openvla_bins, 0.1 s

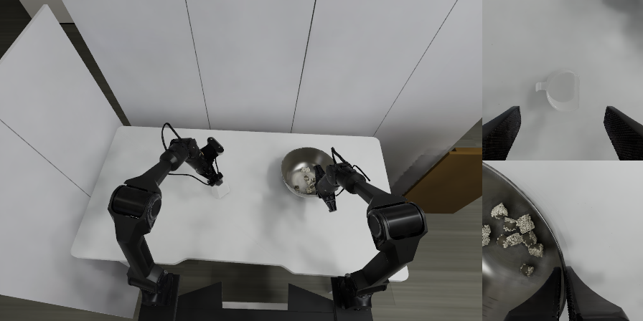R 283 120 1036, -2 38 93, 22 90 -36, 4. L -105 50 1039, 27 40 88, 63 62 -48, 85. Camera 1044, -3 -53 -85

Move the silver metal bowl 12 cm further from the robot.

128 128 130 128 128 128 0 128 128 128 128 128 128 219
